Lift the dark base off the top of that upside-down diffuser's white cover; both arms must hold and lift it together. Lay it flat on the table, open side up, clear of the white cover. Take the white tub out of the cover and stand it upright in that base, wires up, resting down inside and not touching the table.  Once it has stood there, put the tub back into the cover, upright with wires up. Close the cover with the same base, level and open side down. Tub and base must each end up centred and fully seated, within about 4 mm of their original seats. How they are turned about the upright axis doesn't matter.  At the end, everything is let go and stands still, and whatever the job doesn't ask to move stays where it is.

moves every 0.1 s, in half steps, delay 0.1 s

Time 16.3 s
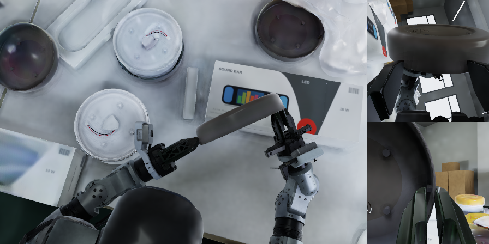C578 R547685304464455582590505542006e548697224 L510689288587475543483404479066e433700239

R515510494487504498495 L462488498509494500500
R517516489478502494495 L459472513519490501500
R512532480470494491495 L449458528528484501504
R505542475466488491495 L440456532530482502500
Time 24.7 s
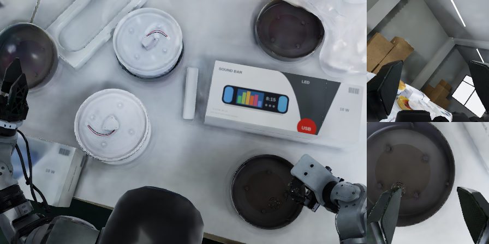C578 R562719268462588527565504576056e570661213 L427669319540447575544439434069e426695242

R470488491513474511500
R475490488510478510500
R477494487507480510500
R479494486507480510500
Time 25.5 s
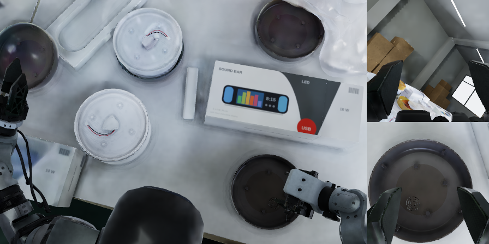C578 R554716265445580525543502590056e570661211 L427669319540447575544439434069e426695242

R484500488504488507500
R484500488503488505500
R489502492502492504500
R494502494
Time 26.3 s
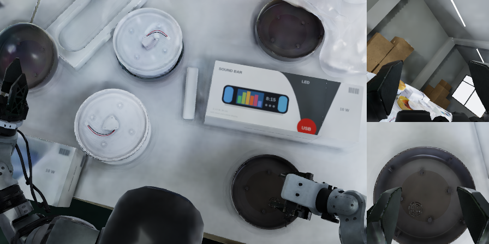C578 R551715263441577523536500593056e570662210 L427669319540447575544439434069e426695242

R498502496
hold
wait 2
R473496510499498503500
R448490521498496501500
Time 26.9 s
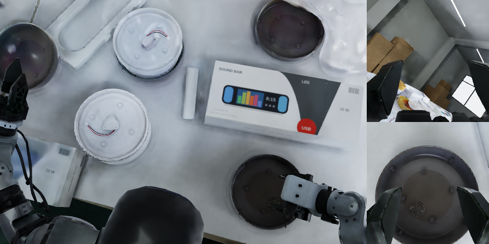C578 R551715263440577522536501593056e570662211 L427669319540447575544439434069e426695242

R429486529498494501500
R422488529498494501500
R425490525498494501500
R427492524496494500500
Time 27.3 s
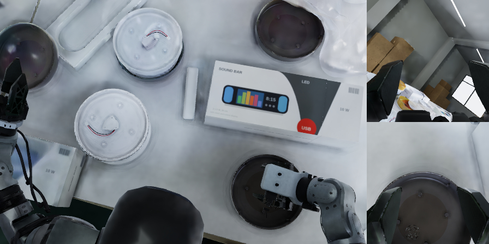C578 R540712269439576521532499595056e570664215 L427669319540447575544439434069e426695242

R427492524495494498500
R431494524495494498500
R430498522495494498500
R428500523496496497500
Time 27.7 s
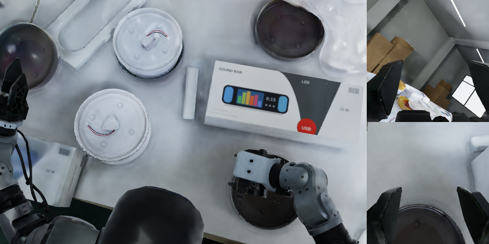C578 R526709275437576518528500596056e569668223 L427669319540447575544439434069e426695242

R429500525498494496500
R431504524498494496500
R430508526495494496500
R433508527498494496500
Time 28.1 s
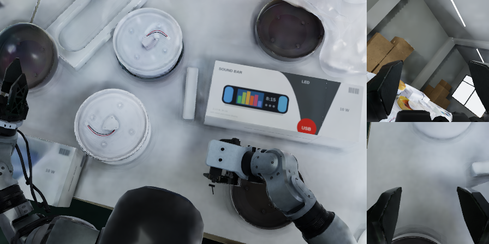C578 R513708280436575515524501597056e565673235 L427669319540447575544439434069e426695242

R434510529498496496500e452524567
R436510533499496494500e447522563
R434508534500496496500
R437508534502496495500
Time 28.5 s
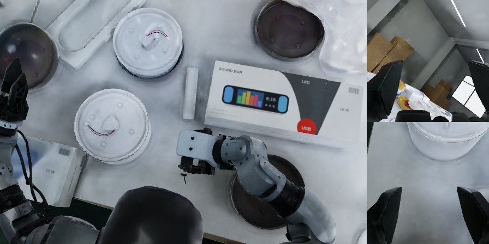C578 R499709284435575511520502598056e557677247 L427669319540447575544439434069e426695242

R435508535502496495500
R430504535503494496500
R432506534502494495500
R430508535502494495500
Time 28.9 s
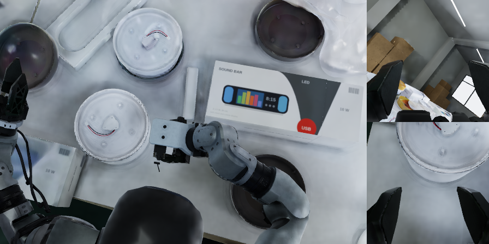C578 R487709290435576509516503599056e546678256 L427669319540447575544439434069e426695242

R433506536503494496500
R433504536503494496500
R439504535504496495500
R444502531504494495500
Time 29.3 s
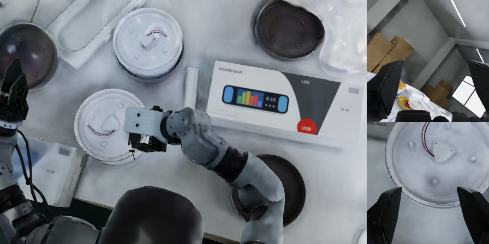C578 R474710295435576506513503599056e535676262 L427669319540447575544439434069e426695242

R454502525505494497500
R474502519504496498500
R477500512504496498500
R476498511505496497500
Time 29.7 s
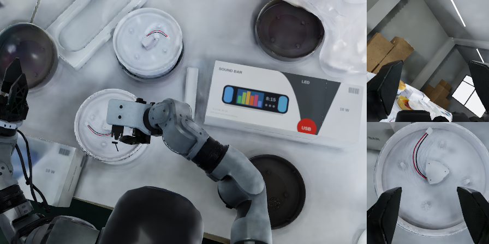C578 R468711299436576506512503599056e527674264 L427669319540447575544439434069e426695242

R474496512505494497500
R476496511505494497500
R480496509505494497500
R483496507505496497500
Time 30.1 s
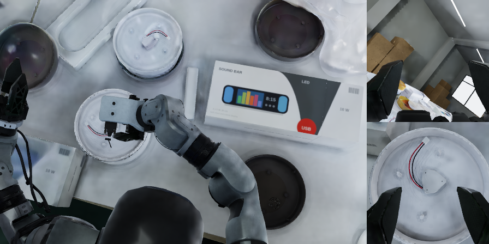C578 R464711301435576505511503599056e523672265 L427669319540447575544439434069e426695242

R481494506505494497500
R481494506504494498500
R485496506504496498500
R490496503
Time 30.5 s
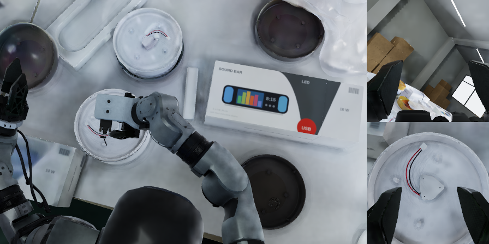C578 R462712302436576504510503599056e520671265 L427669319540447575544439434069e426695242

R495494503505496497500
R494492501505496497500
R494492501505496497500
R495496498
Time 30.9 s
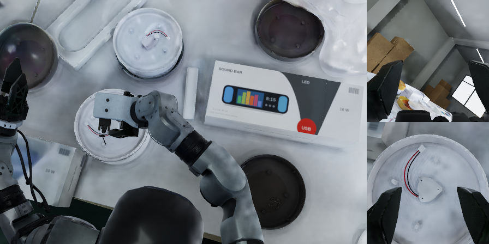C578 R461711302436576505510502599056e519671265 L427669319540447575544439434069e426695242

R496498497
hold
hold
hold
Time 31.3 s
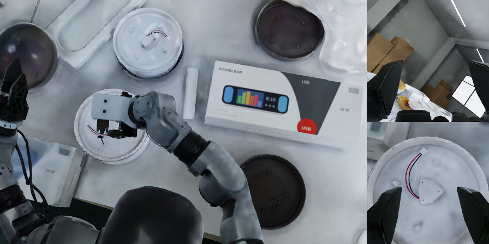C578 R461711302436577505509501600056e518670265 L427669319540447575544439434069e426695242

hold
R499522503
R498544505500498500500
R501558506
R503558505
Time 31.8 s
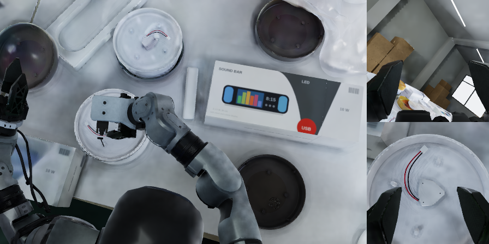C578 R460715302436577504507501600056e517671265 L427669319540447575544439434069e426695242

R505548504
R505540504
R505526502499500498484
R507516501499500498484
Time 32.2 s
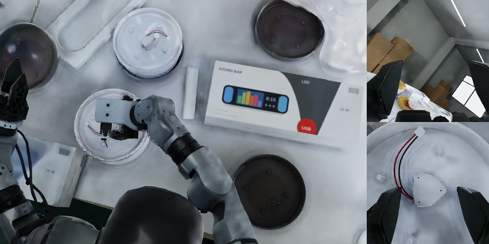C578 R460722303436577504507501600052e513673263 L427669319540447575544439434069e426695242

R504506500499500498491
R503506496
R504506498
R503506496
R504506498499500498483
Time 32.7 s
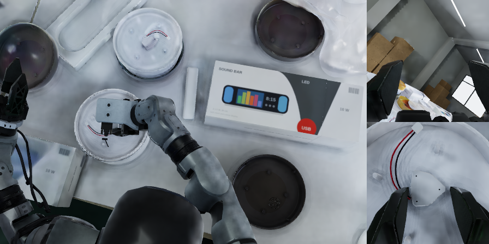C578 R460722303436577505507500600041e512672263 L427669319540447575544439434069e426695242

R504506498499500498484
R504506498499502498490
R504506500499502498490
R502504499498502501490
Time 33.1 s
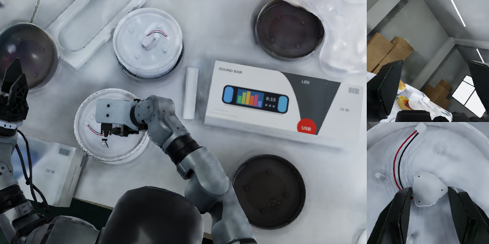C578 R460722303436577504507500600035e512672263 L427669319540447575544439434069e426695242

R503504501
hold
R504504500
hold
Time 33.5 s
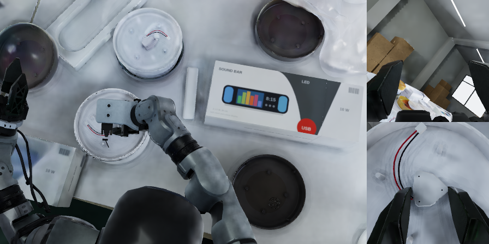C578 R460722303435576504506500600035e512672263 L427669319540447575544439434069e426695242

hold
R496490500
R491476500500500500490
R491458500
